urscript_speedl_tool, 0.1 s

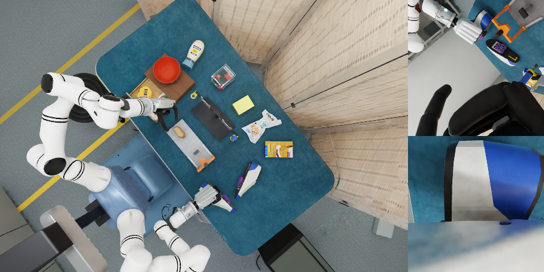R 46 1167 -276, 30 92 -25, 60 2 80, 69, tips -32 60 139, -36 142 137, -30 80 72, -46 83 66, -64 89 60. L -138 896 86, 53 42 -73, 34 69 64, 67, tips 36 61 138, 39 142 136, 32 81 71, 49 85 65, 65 90 57. Camera 1235, -1 100 4, 100 1 0

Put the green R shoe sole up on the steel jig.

speedl(in_tool([0.004, 0.028, -0.100, -0.30, -0.11, -0.17]), a=5) # right
rq_move(193) # right
set_thumb([0.000, 0.000, 0.000]) # right
set_index([0.000, 0.000, 0.000]) # right
set_middle([0.000, 0.000, 0.000]) # right
set_ring([0.000, 0.000, 0.000]) # right
set_little([0.000, 0.000, 0.000]) # right
speedl(in_tool([-0.009, -0.001, 0.130, -0.01, -0.02, 0.01]), a=5) # left
rq_move(0) # left
set_thumb([0.001, -0.062, 0.005]) # left
set_index([-0.006, 0.067, -0.001]) # left
set_middle([0.000, 0.000, 0.000]) # left
set_ring([0.000, 0.000, 0.000]) # left
set_little([0.000, 0.000, 0.000]) # left
